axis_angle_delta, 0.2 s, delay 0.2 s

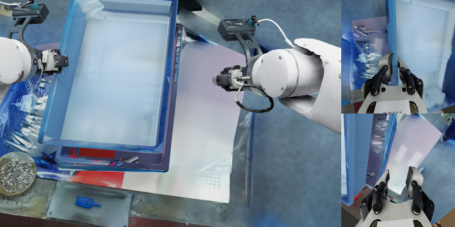R 550 -98 199, 42 32 -85, 22 -94 -25, 45. L 603 274 200, 50 -26 -82, -11 -96 24, 5. Camera 178 32 891, 39 -1 -92, -2 -100 0

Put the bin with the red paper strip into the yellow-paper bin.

right position: 0.0 -0.9 0.1; rotation: -0.01 0.01 1.00 0.9; gripper: 4.5
left position: 0.0 -0.3 -0.8; rotation: 0.23 0.33 -0.92 0.3; gripper: 0.0
